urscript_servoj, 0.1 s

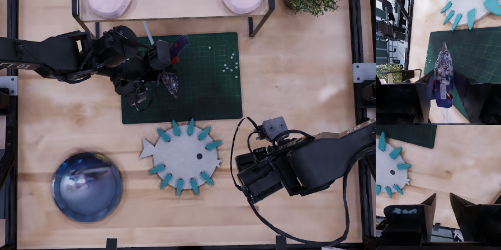R joints 28 100 70 -61 0 104, -146 -187 92, 0 1 -100, 24 -97 -1, 26. L joints 12 98 43 11 11 83, 48 43 73, -5 -74 -68, -26 66 -70, 33. Camera -115 -5 844, 6 0 -100, -2 -100 0
servoj([0.4852, 1.7377, 1.2270, -1.0577, -0.0078, 1.8163]) # right
rq_move(173) # right
servoj([0.2112, 1.7118, 0.7427, 0.1967, 0.1913, 1.4408]) # left
rq_move(150) # left

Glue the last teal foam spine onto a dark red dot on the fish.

rq_move(169) # right
servoj([0.2089, 1.7729, 0.8470, 0.0619, 0.2018, 1.4862]) # left
rq_move(255) # left
